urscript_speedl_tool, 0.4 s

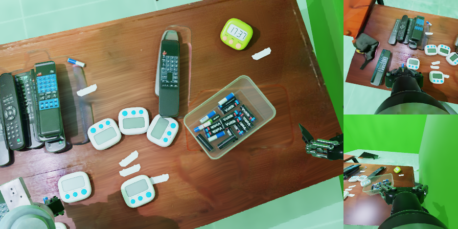R 319 1051 282, -31 56 77, 93 1 37, 103. L -278 1145 98, -12 96 24, 90 1 43, 9. Camera 1219, 0 97 26, 100 0 0

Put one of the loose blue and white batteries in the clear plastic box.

speedl(in_tool([0.000, 0.000, 0.000, 0.00, 0.00, 0.00]), a=5) # right
rq_move(0) # right
speedl(in_tool([0.023, 0.119, -0.073, -0.03, 0.08, 0.10]), a=5) # left
rq_move(255) # left
